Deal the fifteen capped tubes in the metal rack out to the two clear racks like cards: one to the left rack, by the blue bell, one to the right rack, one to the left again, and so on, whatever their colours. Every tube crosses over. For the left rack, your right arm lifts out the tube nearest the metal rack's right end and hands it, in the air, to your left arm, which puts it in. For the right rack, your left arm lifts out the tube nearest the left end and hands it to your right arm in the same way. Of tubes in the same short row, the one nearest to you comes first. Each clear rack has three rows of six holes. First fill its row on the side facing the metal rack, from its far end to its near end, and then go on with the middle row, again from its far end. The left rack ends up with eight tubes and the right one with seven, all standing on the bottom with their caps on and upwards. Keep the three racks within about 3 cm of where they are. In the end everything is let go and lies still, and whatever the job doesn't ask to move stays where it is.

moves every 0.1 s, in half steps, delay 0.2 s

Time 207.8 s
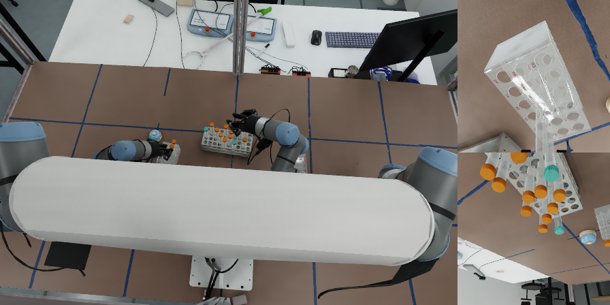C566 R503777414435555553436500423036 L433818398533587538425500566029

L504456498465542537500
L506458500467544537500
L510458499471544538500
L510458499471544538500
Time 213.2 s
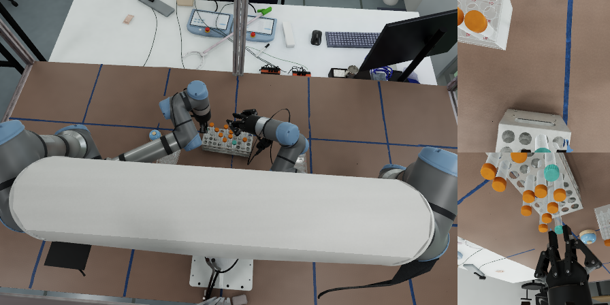C566 R503777414435555553436500423036 L475819424503600502505498600029

L498506500
L498504500
L500504500
hold
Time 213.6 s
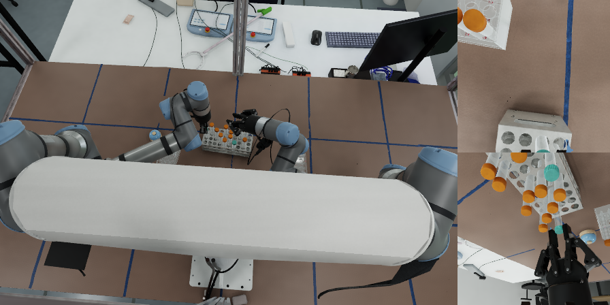C566 R503777414435555553436500423036 L475820424503600502505498600029

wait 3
L500500498500500500471
L500500500500500500471
L500496502500500500471
L502492504
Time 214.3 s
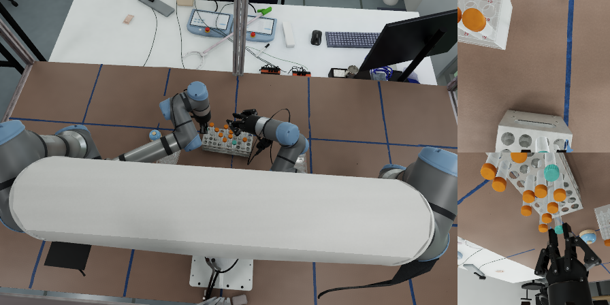C566 R503777414435555553436500423036 L475821424503600502505498600029

L502482506500500500480
L505470510500500500480
L505460510498500500480
L505452508
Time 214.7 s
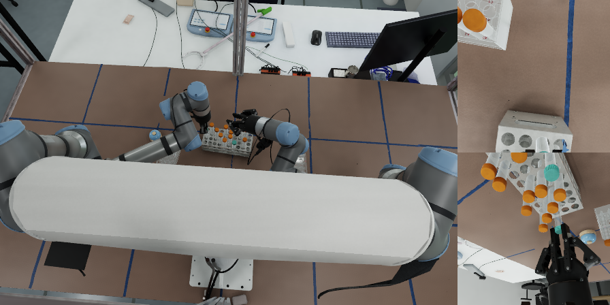C566 R503777414435555553436500423036 L475820424503600502504498600021

L504448506498500502490
L504448504
L504446504498500504490
L504446504
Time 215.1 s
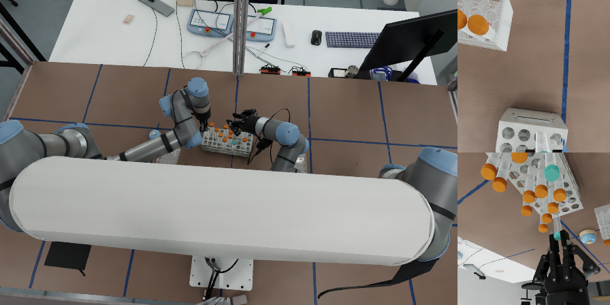C566 R503777414435555553436500423036 L475815425503600501504499600021

L504446504
L504446504498500504490
L504446504
L504446504
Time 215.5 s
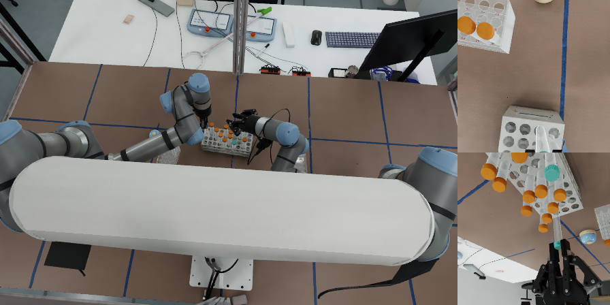C566 R503777414435555553436500423036 L475810425501600500504500600021

L504446504
L504446502
L502446502
L502446502
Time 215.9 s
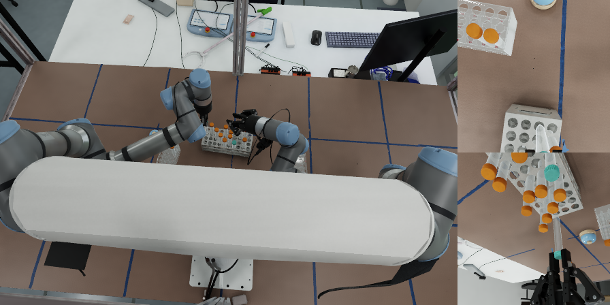C566 R503777414435555553436500423036 L475804425500600500504500600021

L502456502
L502468502
L502478502
L502486502
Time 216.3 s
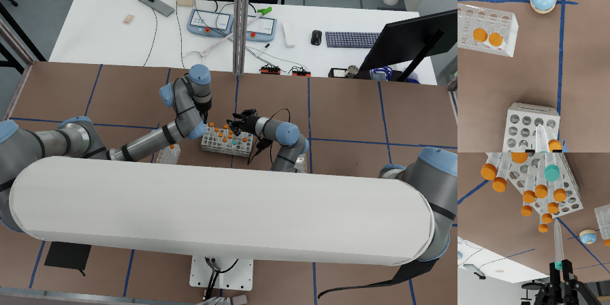C566 R503777414435555553436500423036 L475799425499600500504501600021

L502490502
L502492502
L502496502
hold
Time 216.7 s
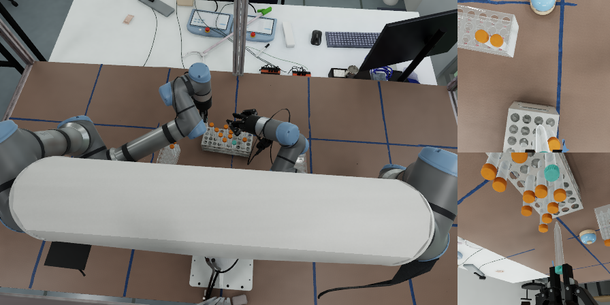C566 R503777414435555553436500423036 L475797425500600500504500600021

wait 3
L506496500500504500490
L524478496500516500490
L547450490500532500490
L573420482500550500490
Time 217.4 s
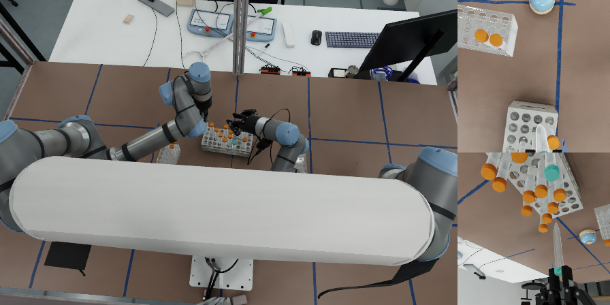C566 R503777414435555553436500423036 L476796426500600500505500600021

L594394473500566500490
L608372464500578500490
L611362455500582500490
L605362454500580500490
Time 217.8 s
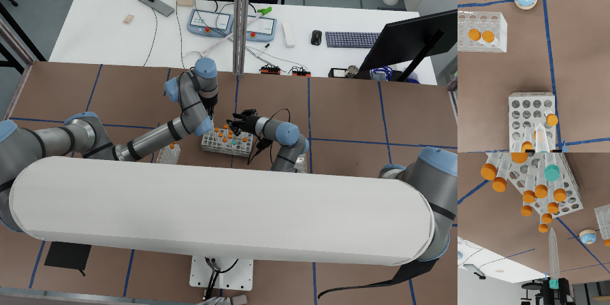C566 R503777414435555553436500423036 L485786424500600500527500596021

L589376455500572500490
L567404463500556500490
L544436473500538500490
L525464482500522500490
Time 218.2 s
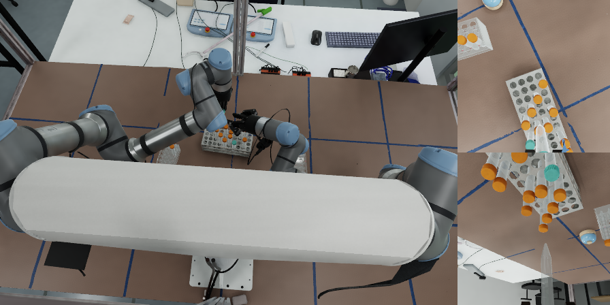C566 R503777414435555553436500423036 L497770419501600500556500583021

L513482489500512500490
L506492494
L504496496
hold
